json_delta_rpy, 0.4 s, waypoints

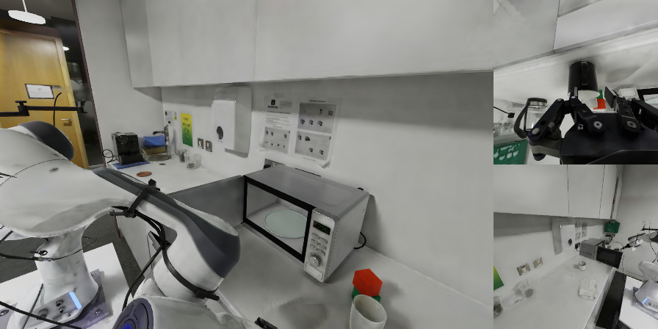R 336 -691 110, 69 -21 -69, 29 96 0, 53. Camera 97 -789 571, 64 71 -31, 75 -66 3

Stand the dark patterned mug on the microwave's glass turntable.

{"arm": {"position": {"x": -3.5, "y": -8.9, "z": -3.2}, "rotation": {"roll": 0.0, "pitch": -1.0, "yaw": -0.7}, "grip": 0.60}}
